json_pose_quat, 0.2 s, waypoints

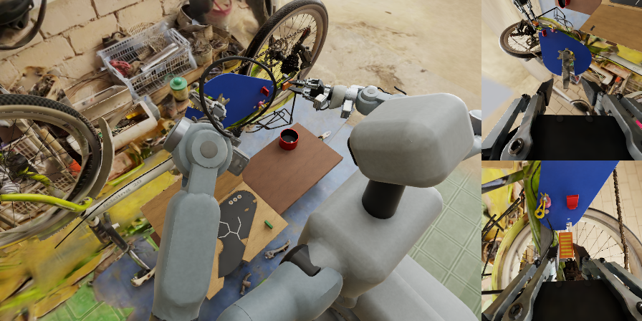R 519 -318 591, 88 48 -2, 3 -2 100, 28. L 418 137 846, 63 -49 -60, 1 78 -62, 54. Camera -18 423 1436, 41 -36 -84, -67 -74 0
{"right": {"position": [0.519, -0.318, 0.591], "rotation": [0.348, 0.374, 0.609, 0.606], "gripper": 0.028}, "left": {"position": [0.418, 0.137, 0.846], "rotation": [0.318, -0.105, 0.889, -0.312], "gripper": 0.054}}

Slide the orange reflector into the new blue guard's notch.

{"right": {"position": [0.531, -0.313, 0.599], "rotation": [0.354, 0.369, 0.607, 0.608], "gripper": 0.000}, "left": {"position": [0.418, 0.137, 0.847], "rotation": [0.319, -0.105, 0.889, -0.312], "gripper": 0.055}}
